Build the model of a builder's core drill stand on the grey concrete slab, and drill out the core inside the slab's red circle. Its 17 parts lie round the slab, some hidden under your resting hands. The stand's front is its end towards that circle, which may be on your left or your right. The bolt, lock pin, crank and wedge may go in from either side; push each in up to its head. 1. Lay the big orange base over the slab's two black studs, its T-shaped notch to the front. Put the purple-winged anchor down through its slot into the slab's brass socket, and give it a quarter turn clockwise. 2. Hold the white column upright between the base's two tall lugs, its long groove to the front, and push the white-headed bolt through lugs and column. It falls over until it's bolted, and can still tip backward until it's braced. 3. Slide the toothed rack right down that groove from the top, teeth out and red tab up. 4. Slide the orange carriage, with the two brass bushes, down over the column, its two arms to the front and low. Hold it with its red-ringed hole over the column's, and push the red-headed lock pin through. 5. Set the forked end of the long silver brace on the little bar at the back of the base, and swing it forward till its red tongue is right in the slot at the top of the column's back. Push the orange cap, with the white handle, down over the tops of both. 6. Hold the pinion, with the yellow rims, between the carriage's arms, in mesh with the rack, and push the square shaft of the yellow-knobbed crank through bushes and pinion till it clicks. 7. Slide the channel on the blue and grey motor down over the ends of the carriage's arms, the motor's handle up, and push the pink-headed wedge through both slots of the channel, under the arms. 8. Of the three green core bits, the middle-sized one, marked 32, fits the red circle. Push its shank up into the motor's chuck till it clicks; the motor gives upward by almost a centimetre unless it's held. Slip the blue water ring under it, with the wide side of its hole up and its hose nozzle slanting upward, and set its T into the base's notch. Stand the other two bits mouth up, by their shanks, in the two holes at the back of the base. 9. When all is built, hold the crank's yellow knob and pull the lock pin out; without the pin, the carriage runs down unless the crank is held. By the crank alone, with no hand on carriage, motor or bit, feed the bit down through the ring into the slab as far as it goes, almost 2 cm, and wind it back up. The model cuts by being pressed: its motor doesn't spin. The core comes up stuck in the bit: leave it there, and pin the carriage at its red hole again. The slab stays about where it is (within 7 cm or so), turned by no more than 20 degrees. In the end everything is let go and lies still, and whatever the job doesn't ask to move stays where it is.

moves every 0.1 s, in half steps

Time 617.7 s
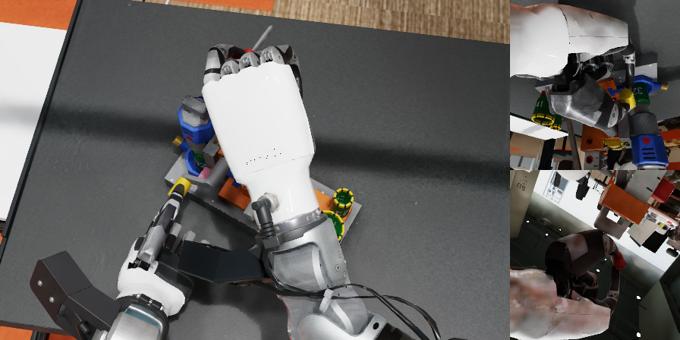C566 R500626335503538593447422533013e543629253 L480667319532493594525404484015e448644233

R501532496489500498492 L498492500502500502492
R502532498489500498492 L496486503503500506492
R502530498489502498492 L496480503505500507492
R502532498489502498492 L496480503504500510492
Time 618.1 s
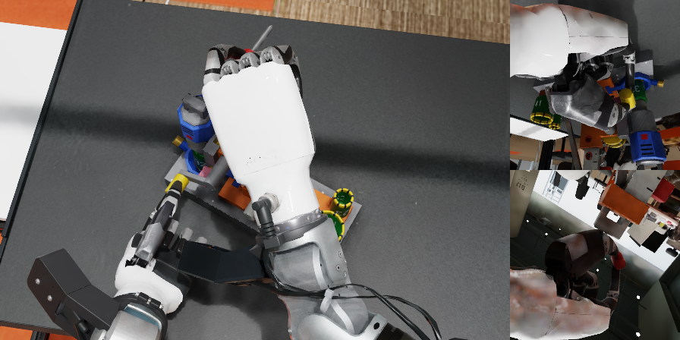C566 R500626335503538593447422533013e543628253 L479665319533492594528406482015e447644234

R501532496489502498492 L496476503506500509492
R501530496489500496492 L498476502506500509492
R501530496489500496492 L498476500505500507492
R499532496489500496492 L500478500505500507492
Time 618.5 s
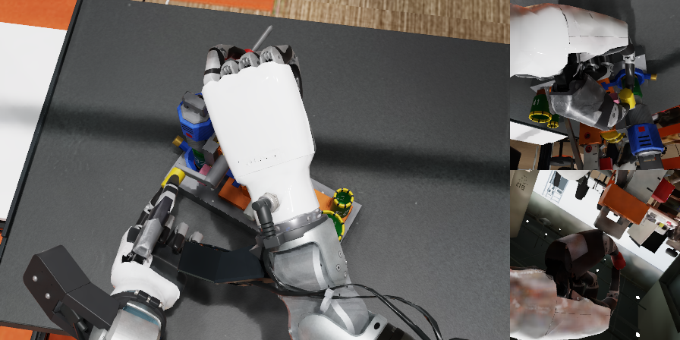C566 R500626335503538593447422534013e543628253 L478661320533491594533408479015e447644234

R502530498489502498492 L500476500506500509492
R502530498491502497492 L502478500506500509492
R501532496491500497492 L502476500506500509492
R501530496491500497492 L504476499506500509492
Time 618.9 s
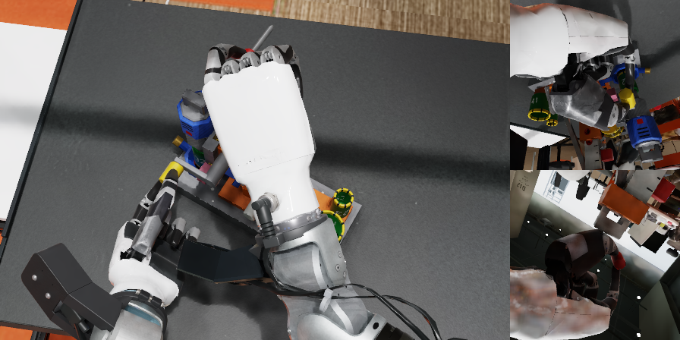C566 R500626335503537593447422533013e543629253 L478658320534490594537410477015e447644235

R499520496493500497492 L504476497506500509492
R498510498496500499492 L506476497506500509492
R496498499500500498492 L504482497503500506492
R495490497504498499492 L502490500
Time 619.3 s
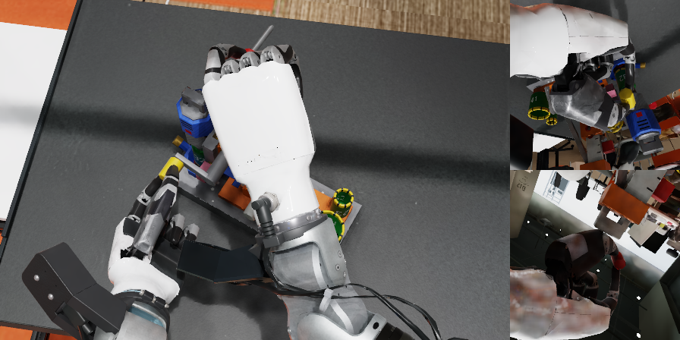C566 R500626336504538593447422534013e543628253 L479654319534489593541413474015e447644235

R495490497
R495484497
R496482499
R496476499
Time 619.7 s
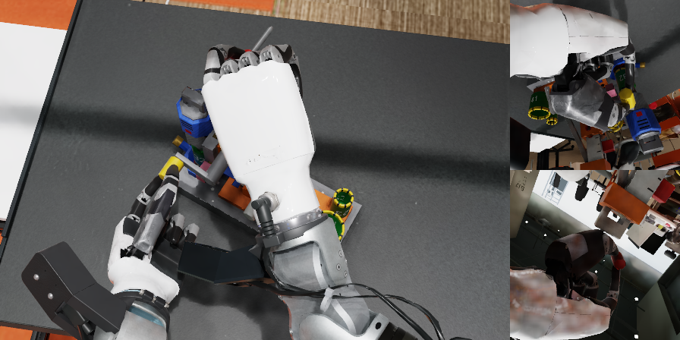C566 R500626335503539592447423535013e544628253 L479654319534489593542413474015e447644235

R496472499
R496466499506500501492
R496460501508500501492
R496460501511498502492
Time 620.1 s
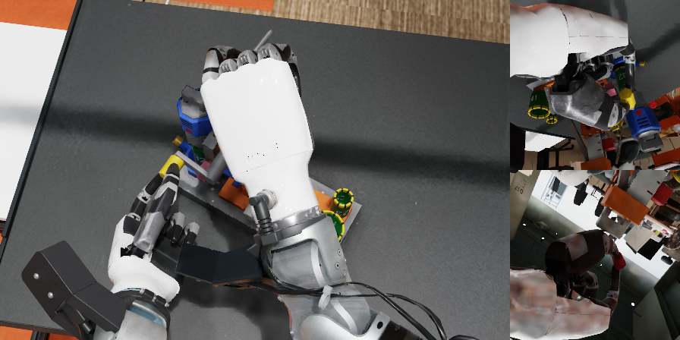C566 R500626335504543590446425538013e544627253 L479654320534489593542413474015e447644235

R498460500512498502492
R498460500513498504492
R498462502513500504492
R498462502513500504492
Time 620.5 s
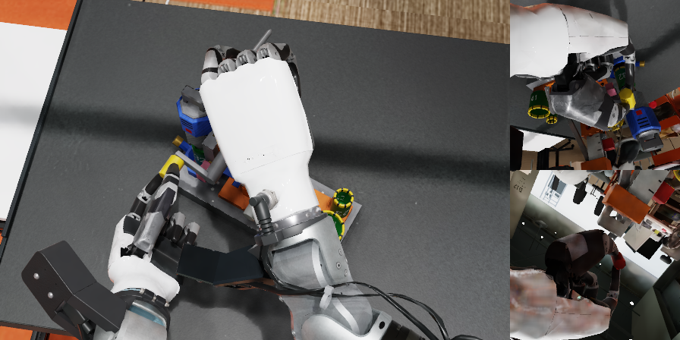C566 R500626335504542591446425537013e544627253 L479654320534489593542413474015e447644235

R498462502513500504492
R498468502511500502492
R500476500508500501492
R498486500
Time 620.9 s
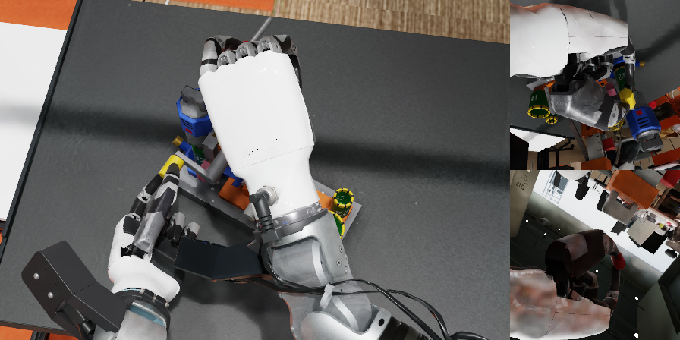C566 R500622335503538592446423534013e544627254 L479654320534489593542413474015e447644235

R498494500
hold
hold
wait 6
L500494500498504502492
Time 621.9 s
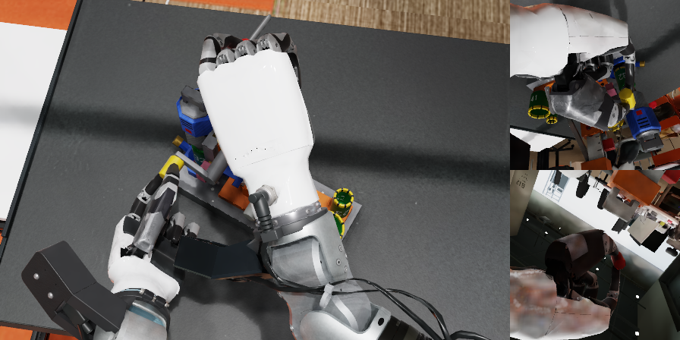C566 R500621335503538593446423533013e544627254 L479654319534489593542413474015e446644235

L502488500496508503492
L506484497494514503492
L506484497492514501492
R489506471504490501492 L506484499492514501492
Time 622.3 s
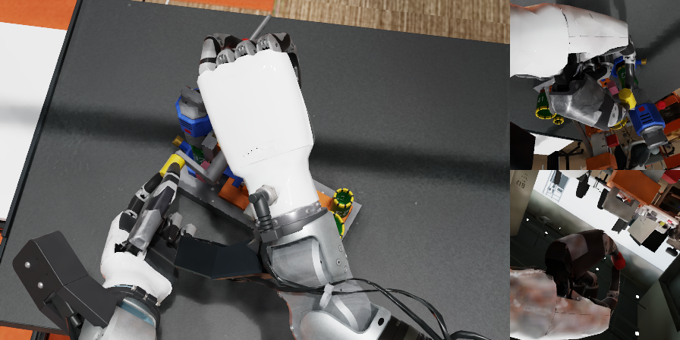C566 R500621335503537593446422533013e545627253 L479651319541492591543414473015e443643237

R477514445509478503492 L506486499492512499492
R474512443509478503492 L504490499494508499492
R469528446507480503492 L504490499494508499492
R469544448507482505492 L504490499496508501492
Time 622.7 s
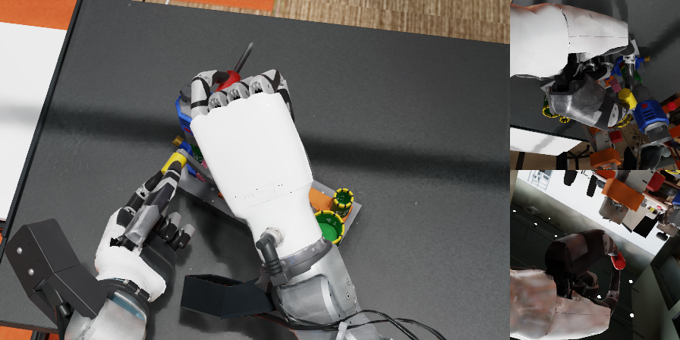C566 R496624326492532594445420523013e547630248 L480650319546496589542413474014e441642239

R468562442505482505492 L506490499496510501492
R477546461503488504492 L504492499496506499492
R475548462503494504492 L504492499496506499492
R475558458503498508492 L506490499494508501492
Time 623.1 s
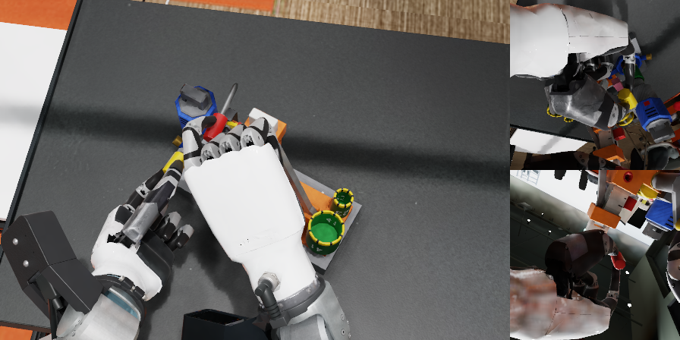C566 R493632320486529595446417517013e545634243 L481649318549498587542413474014e439642241

R476568453503500508492 L506490497494510501492
R488570451501506508492e464528467 L504492499496506501492
R494566450501510506492e466524467 L502496500
R498564452497510507492
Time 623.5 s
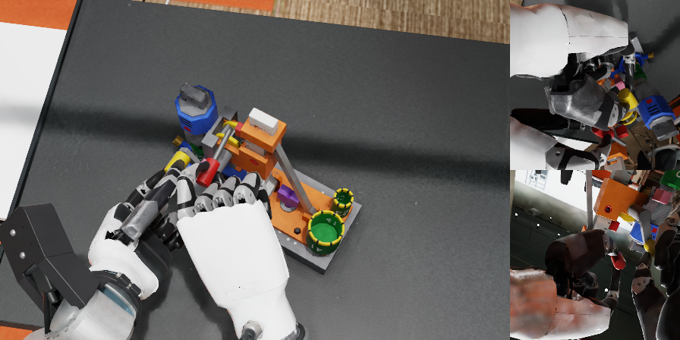C566 R491641313489525596451414517013e538639237 L481648318552500585543413474014e438641242

R504560461497510505492
R505550471495508505492
R504544477495506505492
R507536481494506503492
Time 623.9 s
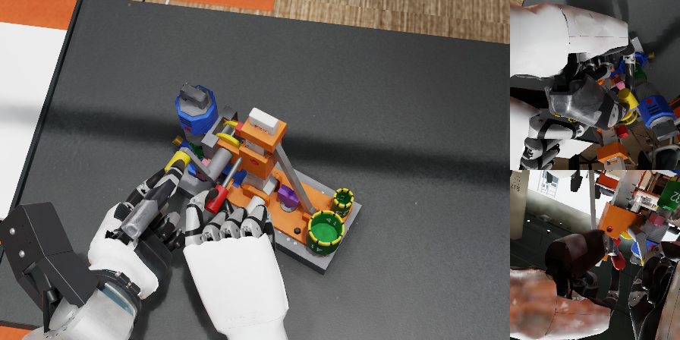C566 R493648309495525597454413520013e534641233 L481648318552500585542413475014e438641242

R503534483494504503492
R497526484
R497520492
R498516498
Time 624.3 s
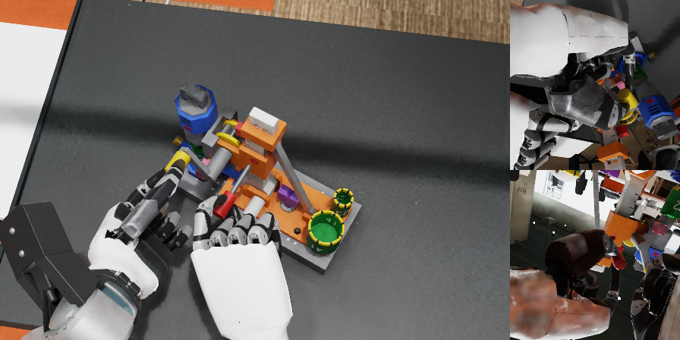C566 R495650309497525597456413521013e533642232 L481648318552500585542413475014e438641242

R498514502494498501492
R498514502494496501492
R496514499494496501492
R493514493494496501492
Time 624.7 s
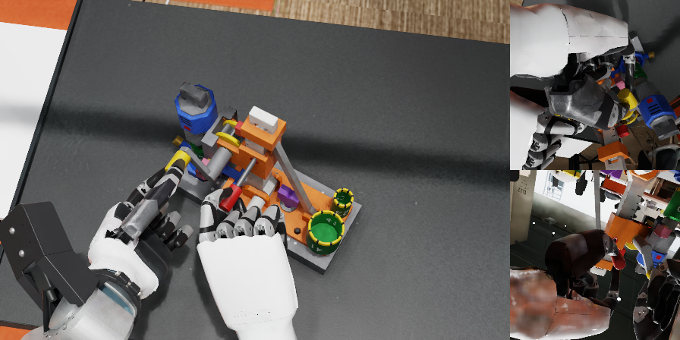C566 R496650311497525597455413521013e533641233 L481648318552500585542413475014e438641242

R490512491
R490512491
R490512491
R490512491
R490512491
R492508491
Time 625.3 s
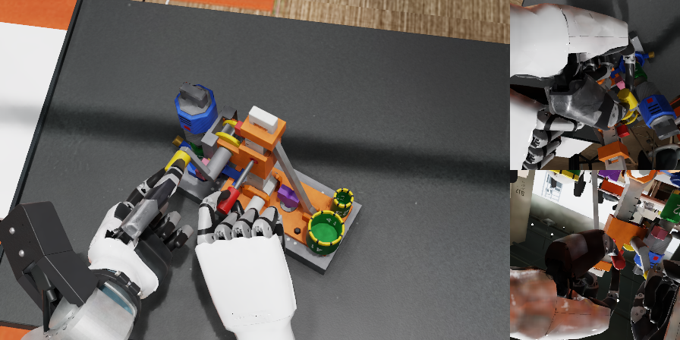C566 R495651310496526596455413522013e533641233 L481648318552500585542413475014e438641242

R495506495
R497502496
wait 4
R503500504
R503502508502500500492
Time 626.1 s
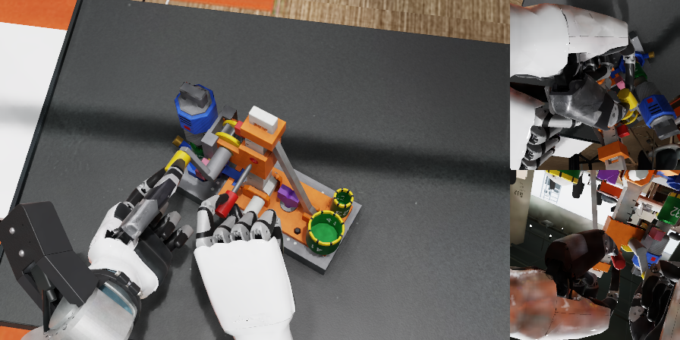C566 R495652310495527596456413522013e533642233 L481648318552500585542413475014e438641242

R506502509
R510500513
R508496513
R508496513
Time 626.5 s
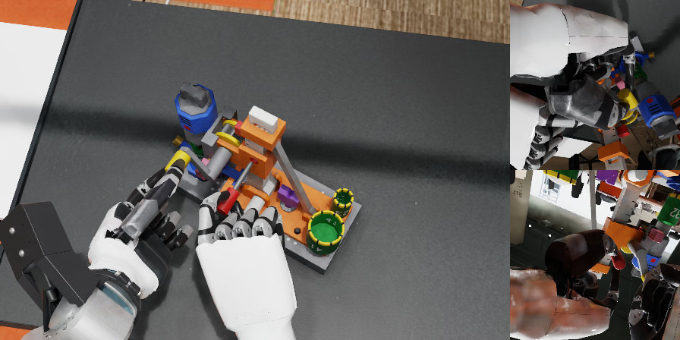C566 R495652311495527596456413522013e533641233 L481648318552500585542413475014e438641242

R510498513
R510498513
R508498511
R508498509
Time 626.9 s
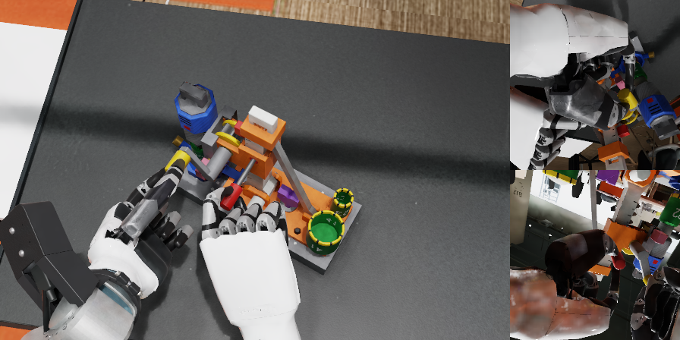C566 R496652312495527596456413522013e533641234 L481648318552500585542413475014e438641242

R505498505
R505498505
R505498505
R503498506
R503498504
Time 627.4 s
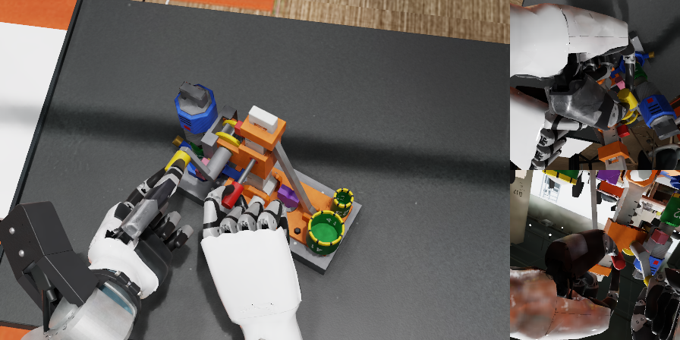C566 R497652312495527596456413522013e533641234 L481648318552500585542413475014e438641242

R503498504
hold
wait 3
R503498504502500498492
R506498509504498497492
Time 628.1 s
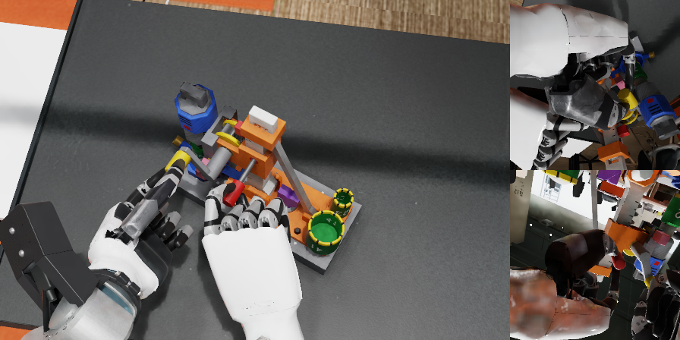C566 R497652313496527596455413522013e533641235 L481648318552500585542413475014e438641242

R508500511
R510500513
R510498513
R510498513
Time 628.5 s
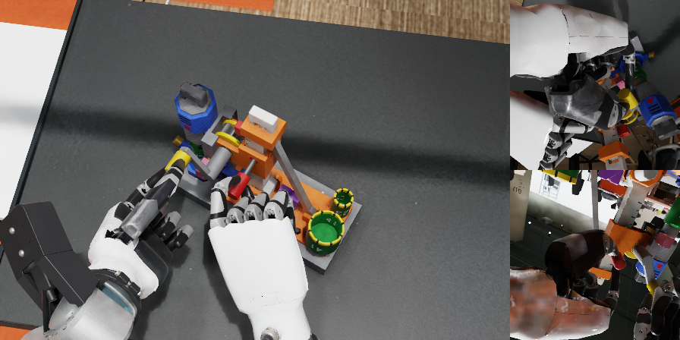C566 R498652315495526596455413521013e534641236 L481648318552500585542413475014e438641242

R510498513
R511500514
R508500511
R505500505
